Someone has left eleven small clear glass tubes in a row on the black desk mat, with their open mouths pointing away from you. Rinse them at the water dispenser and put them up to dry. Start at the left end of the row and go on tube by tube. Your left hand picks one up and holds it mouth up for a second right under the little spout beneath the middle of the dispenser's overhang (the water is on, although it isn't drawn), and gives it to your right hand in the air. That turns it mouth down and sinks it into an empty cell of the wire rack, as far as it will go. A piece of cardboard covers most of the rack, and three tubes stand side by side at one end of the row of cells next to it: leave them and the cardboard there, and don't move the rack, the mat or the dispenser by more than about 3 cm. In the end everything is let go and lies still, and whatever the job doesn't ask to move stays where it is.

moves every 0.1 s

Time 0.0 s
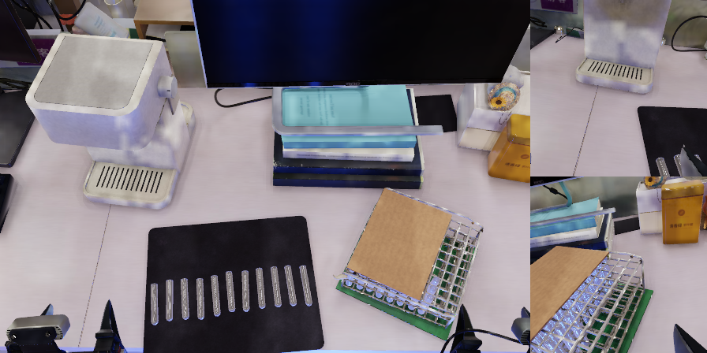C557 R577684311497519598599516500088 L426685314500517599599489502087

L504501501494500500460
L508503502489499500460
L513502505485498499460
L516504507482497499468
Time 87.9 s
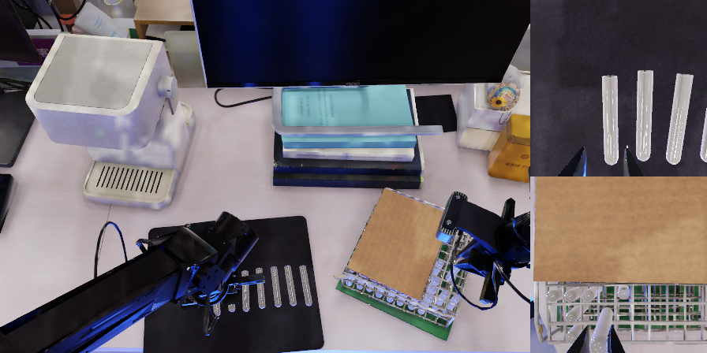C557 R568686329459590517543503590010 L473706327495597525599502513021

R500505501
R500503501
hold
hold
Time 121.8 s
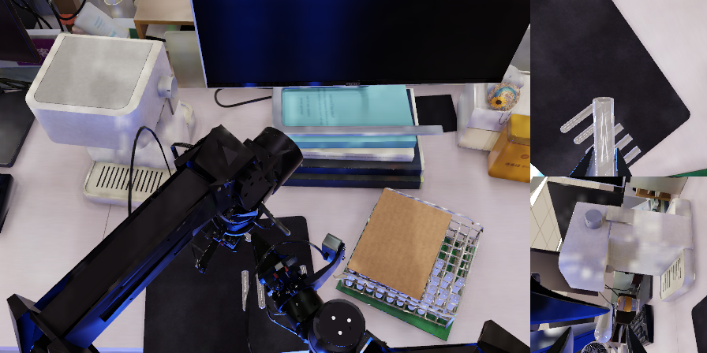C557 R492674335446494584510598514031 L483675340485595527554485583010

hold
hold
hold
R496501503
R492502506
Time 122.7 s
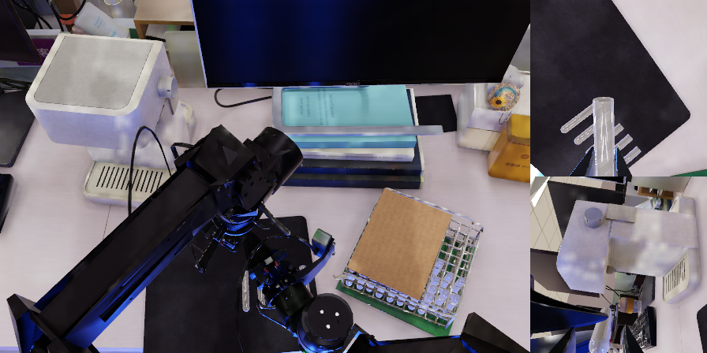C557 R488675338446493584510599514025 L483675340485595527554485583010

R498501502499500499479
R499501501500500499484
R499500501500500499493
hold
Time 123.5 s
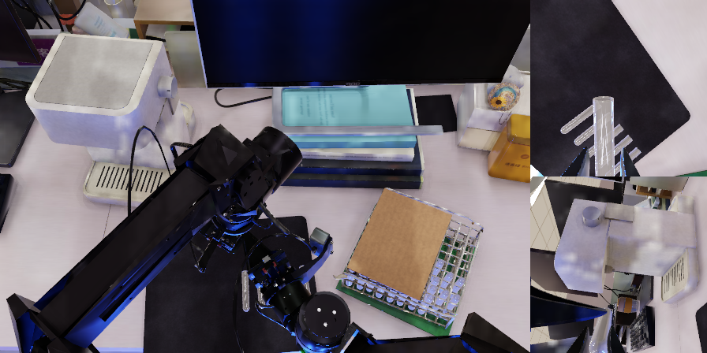C557 R488675338446494584511599514010 L482675340485595527553485583023

L501500499500500500512
hold
hold
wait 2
R503499499501499499500
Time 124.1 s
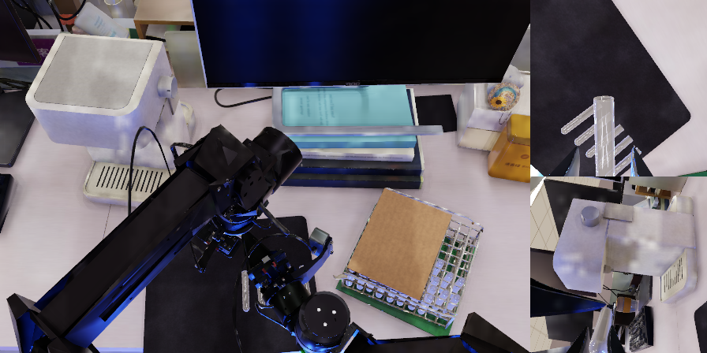C557 R488675338446495584511598514010 L482675340485595527553485583029

R505499497501498497500
R511496494502494493500 L499499501
R516495492503491488500 L497499502500501500500
R524496492503489485500 L495501502500503500500
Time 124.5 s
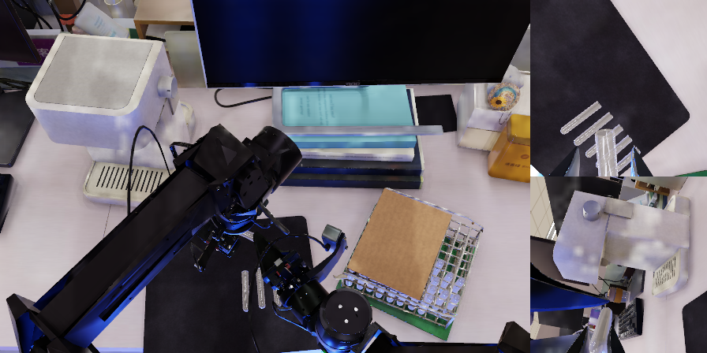C557 R494673336440498580520596517010 L482675341485595527554485583029

R530498490503488484500 L494502503500505500500
R522500492502491488500 L497501503500504500500
R522501494502490488500 L498504501499507500500
R528501494502488485500 L497507499498510501500
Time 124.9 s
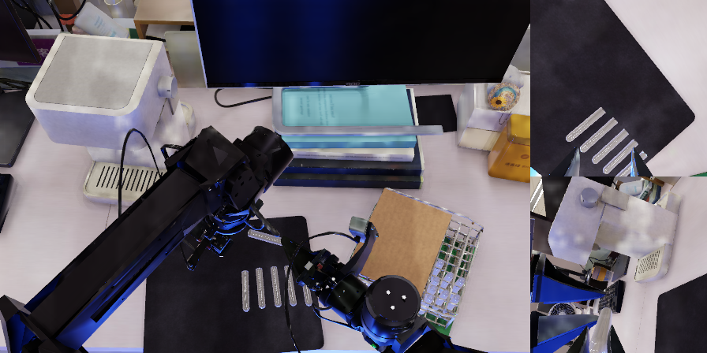C557 R505672334431506572533591523010 L480676341486595527560486579029

R524500496502491488500 L498506500499508501500
R523502495502490487500 L500511498500509501500
R528503496501489485500 L502516495499511501500
R524501497501491488500 L503513497499509500500
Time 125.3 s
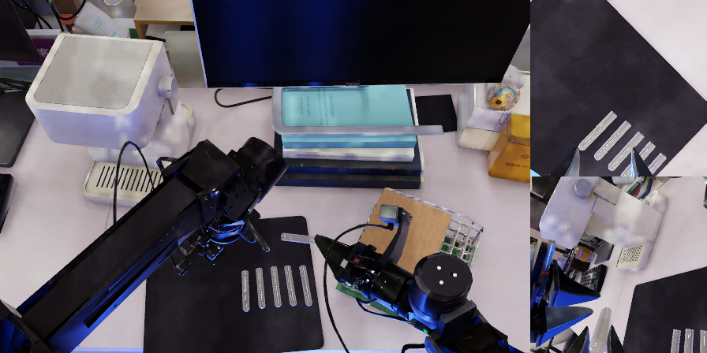C557 R516671333426516565544585530010 L479680340486595527568489572029

R523501497502490488500 L505513496500509500492
R529500497502488486500 L506515493500510500492
R523499498502491489500 L506513495500509500495
R523501497502490488500 L506513496500509500500
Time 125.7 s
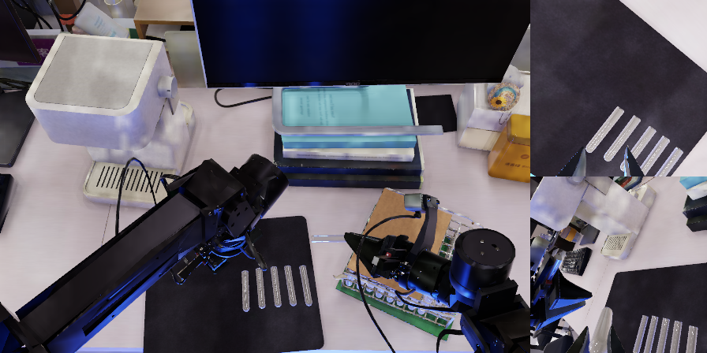C557 R527670333422526558553576537010 L480685337488595528576491565022

R529502498502488486500 L506515494500510501500
R524500499502491489500 L506512494499509501500
R523503496501489489500 L507513494499509500500
R530502498502488487500 L507516493499510500500
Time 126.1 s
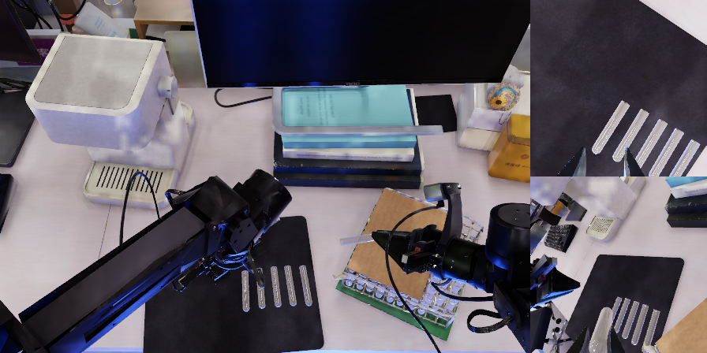C557 R538669335421536550559566546010 L481691334490596527582493556022

R525502498501490489500 L506513495499509500500
R523505496501489489500 L507513495500509500500
R528504498501487487500 L507515494500510501500
R524503498501490490500 L506513495500509501500
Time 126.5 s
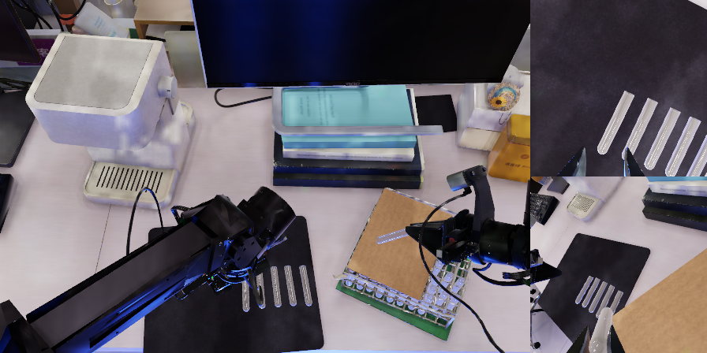C557 R549670336423548543564554554010 L483696332491596527588495547022

R523505495501489490500 L505511497500509501500
R528505498502488488500 L505512497499510501500
R523504498501490491500 L504510497499509500500
R520507496501489489500 L505510497499510500500
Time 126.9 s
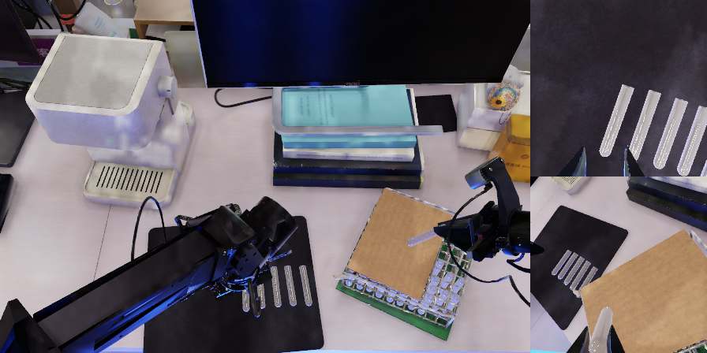C557 R559671337427558535564543563010 L484700330492596527593497537022

R522508498502488486500 L505510497499512501500
R516506498501492490500 L504507498499508500500
R513507496500491490500 L504507498499509500500
R514508498501489488500 L503508498499511501500
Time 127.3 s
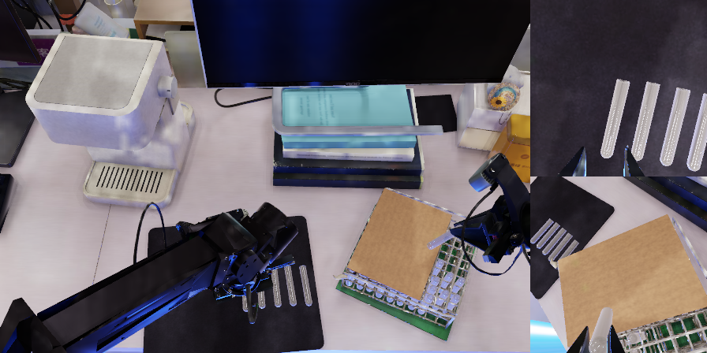C557 R566674337433568529562530573010 L485702329494596527597499526022

R510507498500492491500 L503506499499508501500
R508508497500492490500 L503505499499509501500
R507508497501491488500 L503506499499510501500
R505507497500492491500 L503506499499509500500
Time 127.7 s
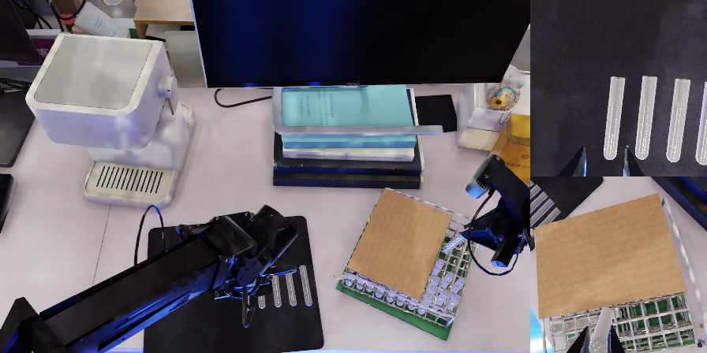C557 R571677338442577525558518580010 L485704329495596526599500516022

R503507497500492491500 L502506499499507500500
R502508497500492490500 L502506500499506500500
R502507497500492490500 L502505500499506500500
R502507497500492489500 L502505500499505500500
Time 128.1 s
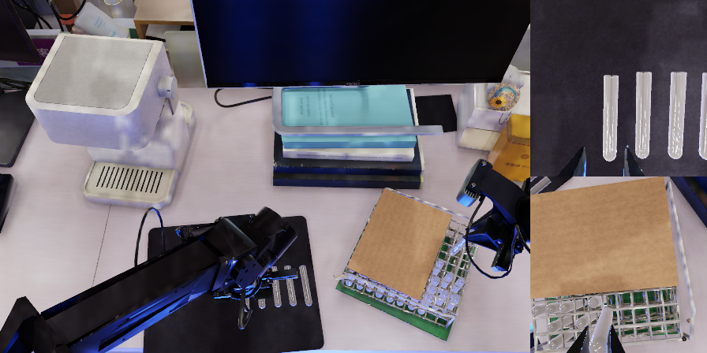C557 R572679338451585521551508586010 L486705329497597526600501508022

R501508496501491488500 L501505499499504501500
R499505496500494492500 L501505500
R500504497499496496500 L500505500
R500503497499497497500 L500504500
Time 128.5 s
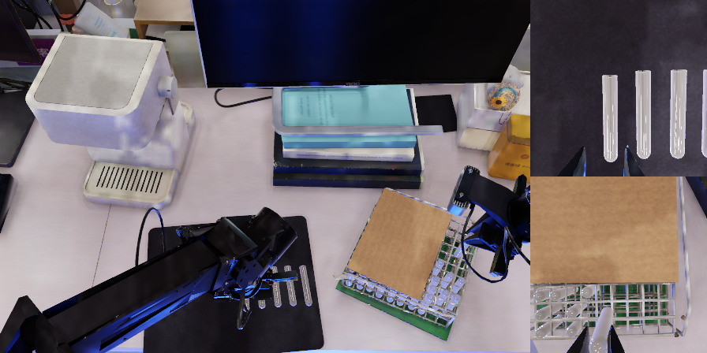C557 R573682337459589519545502589010 L486705329497597526600502506022

R499502497 L501503500
R498501498 L501503500
R498501498 L501503500
R498500498
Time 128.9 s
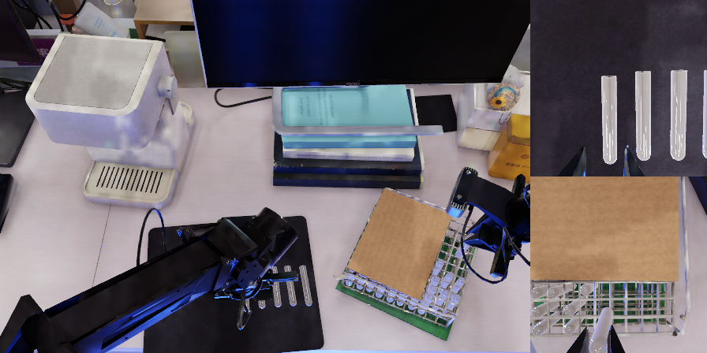C557 R573682337460590518544501590010 L486706329497597526600502506022

R498500497
R498500498
R498500499
hold
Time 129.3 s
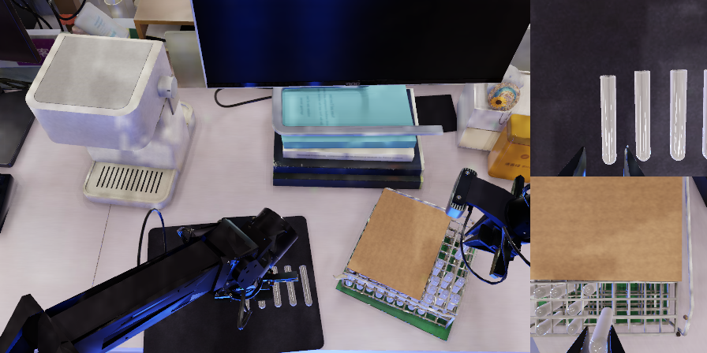C557 R572682337460590517543502590010 L486706329497597525600502506022

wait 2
R499501500
R499502500
R500504500
R500507500
R500508501
R500508501
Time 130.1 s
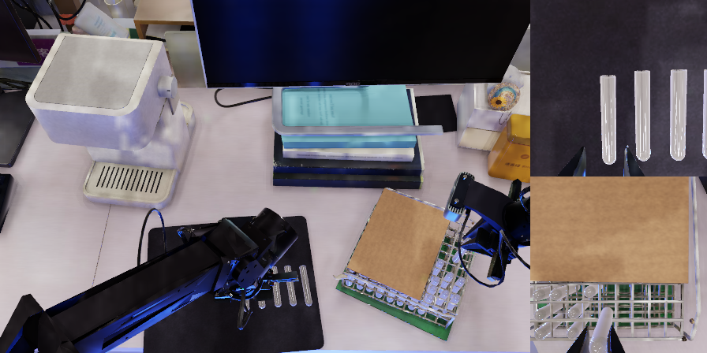C557 R572684337459590517543503590010 L486706329497597525600502506022

R500506501
R500506501
R500507501
R500506501
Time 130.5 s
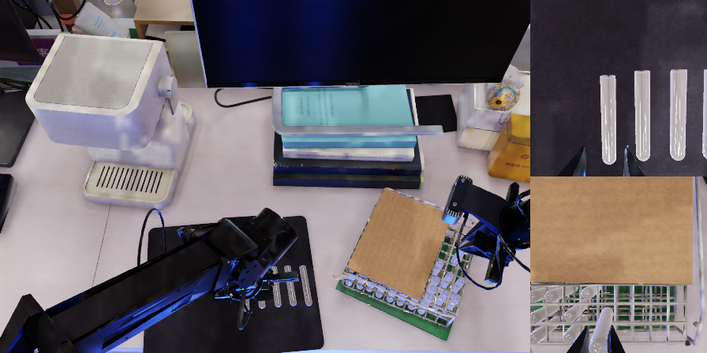C557 R572687337459590517543503590010 L486706329497597525600502506022

R500503501
hold
hold
hold
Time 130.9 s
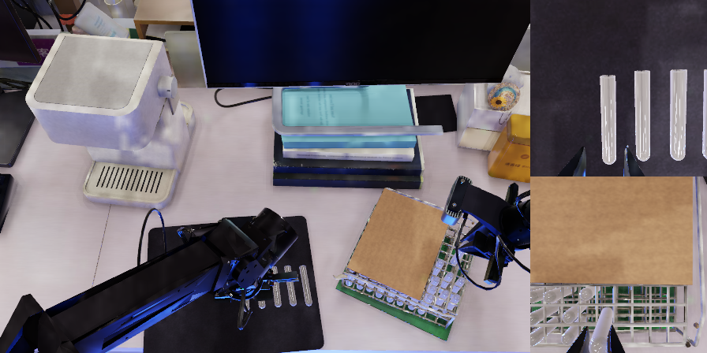C557 R572687337459590517543502590010 L486706329497597525600502506022

hold
hold
hold
R500505500 L499506501
R500509500 L499511503
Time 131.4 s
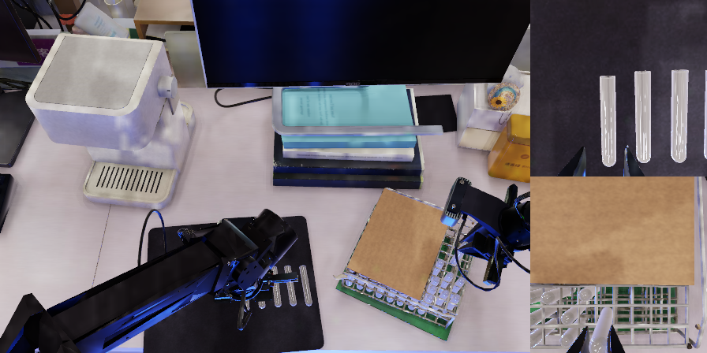C557 R572688337459590517544503590010 L486707329497597525600502506022

R500512500 L500516505
R500514501 L500518506
R501516501 L500517505
R501516502 L500514505
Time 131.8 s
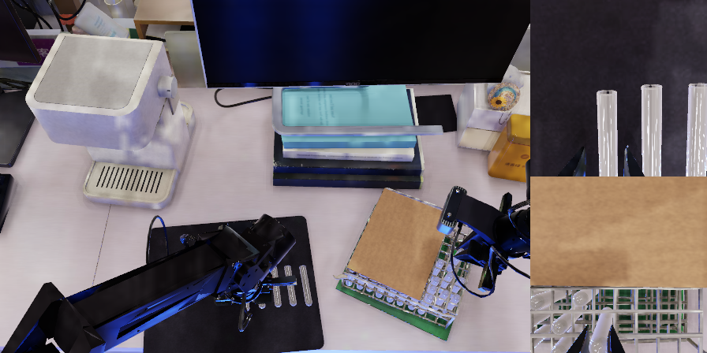C557 R572694336459590517543503590010 L485714330497597525600502506022

R501513502 L501508504
R500510501 L501505503
R500506501 L501504502
R500503501 L500504502
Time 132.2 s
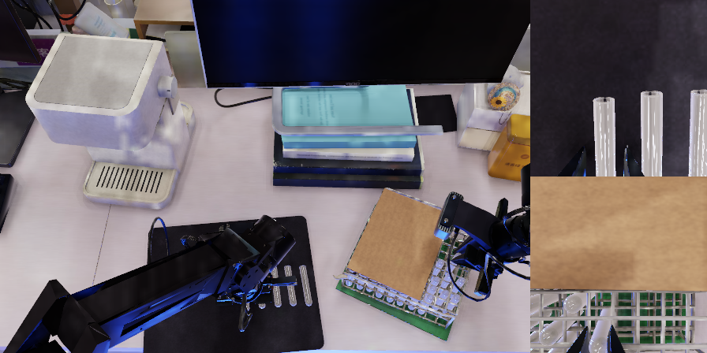C557 R572698337459590517543502590010 L486715331497597525600502505021

R500501501501500500514 L500504502500499499486
R500501500500500500508 L500504502500499499486
L497503501500499501495
L496503501
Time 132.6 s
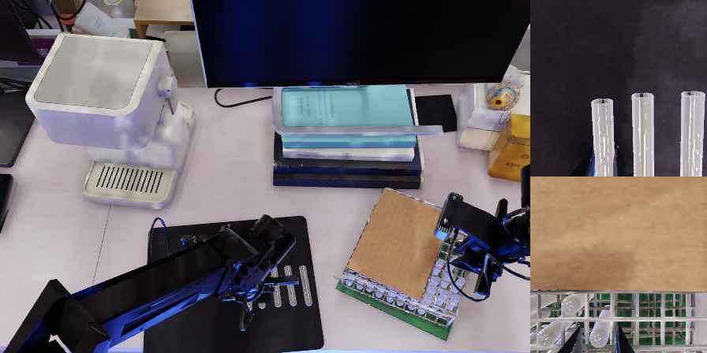C557 R572698337459590517543502590019 L487715331499597525600500505010

L496503501
L496503500
R500496500 L495497501503499501500
R500492500 L495492502505500501500
R500483500 L488480505512500502500
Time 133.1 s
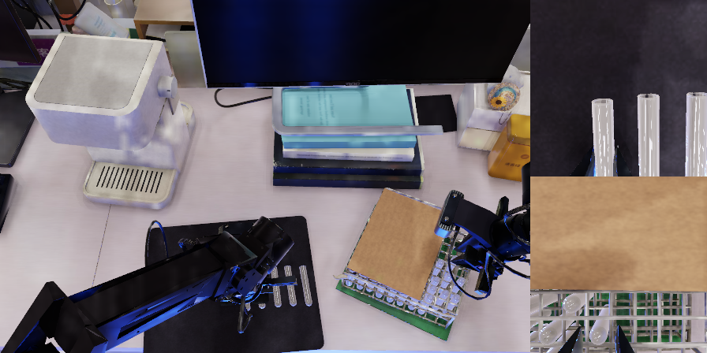C557 R572696337459590517544502590019 L485715331498596529600501506010

R500475499 L483469509518501501500
R500469498 L475460519522502499500
R500468497 L465460526522503499500
R500475497 L464468526519503500500
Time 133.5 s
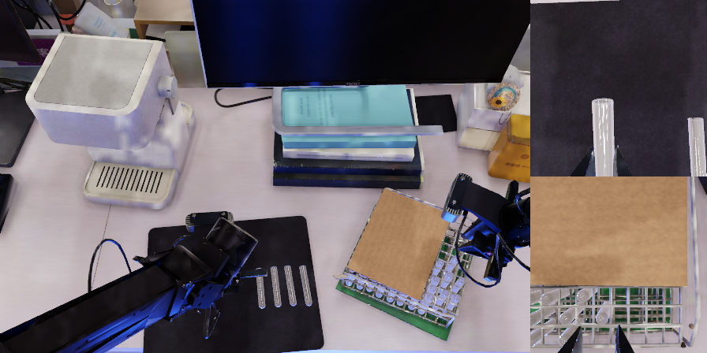C557 R572685338459590518544502590019 L472704337497587550600500505010

R500482497 L471474524517503499500
R500486497 L475478522515503499500
R501491498 L486482516511503499500
R501494498 L486483517511503498500
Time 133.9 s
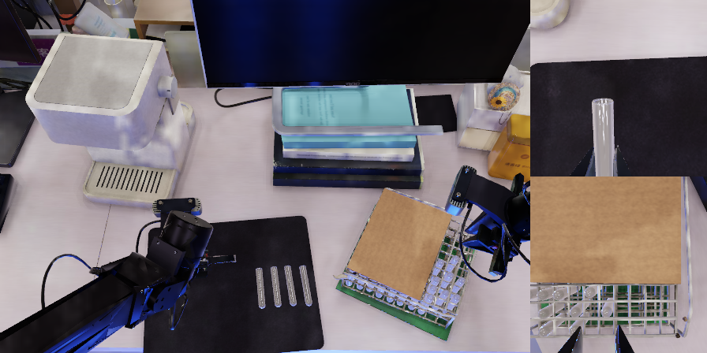C557 R572681337459590517544503590019 L461699343498579562600500504010

R501494499 L481483519513504498500
R500493499 L474481524515503498500
R500495499 L487483518512504498500
R501498499 L488483519512504498500
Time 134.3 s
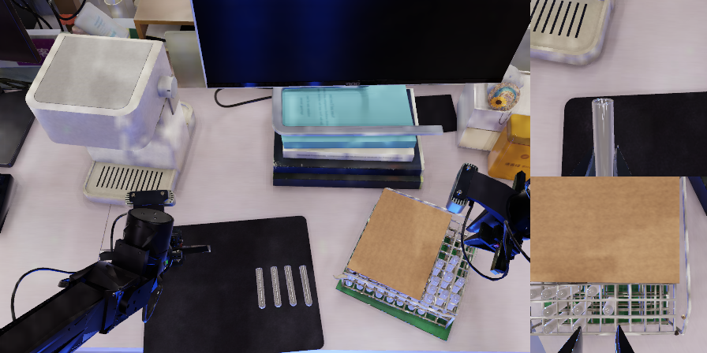C557 R572679337459590517544503590019 L452697349499571571600499502010

L483483522513504498500
L476481526516503499500
L487482519513504499500
L489483521512504499500
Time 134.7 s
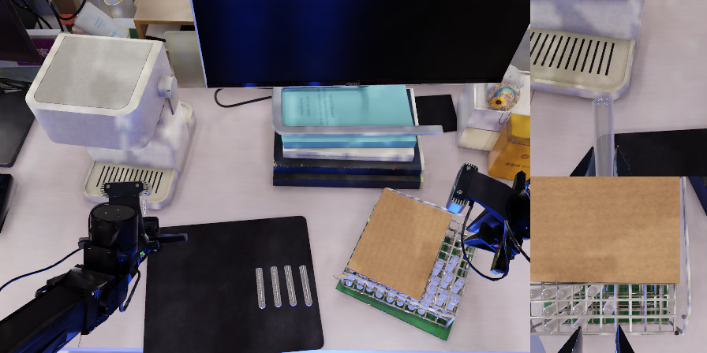C557 R572679337459590517544503590019 L443694356500561579600498501010

L484485525513504499500
L478484529516504499500
L488484521513504499500
L491482523515505499500
